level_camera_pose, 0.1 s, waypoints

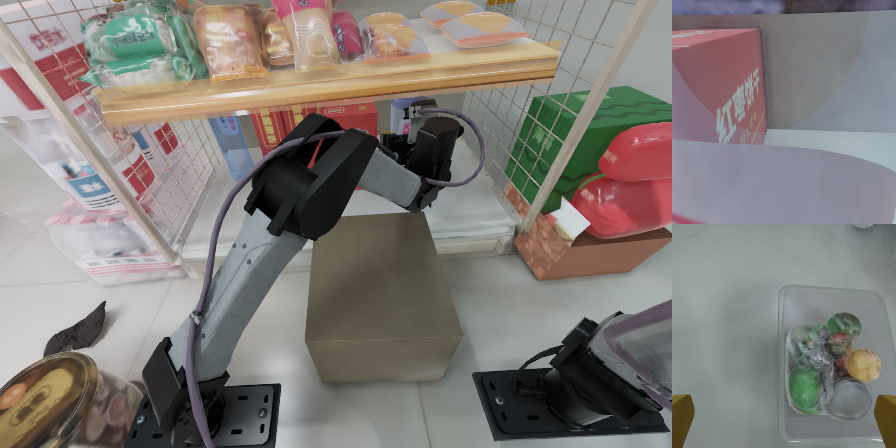R 522 348 148, 62 69 -38, -40 -14 -90, 93. L 134 325 610, -11 1 99, 99 2 11, 76. Camera 481, -7 70 71, 100 9 0
R631587287562569462460486410093 L534581403489501599599502511076

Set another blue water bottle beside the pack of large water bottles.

R631587287561569462460486409094 L532570395489496599599495511060
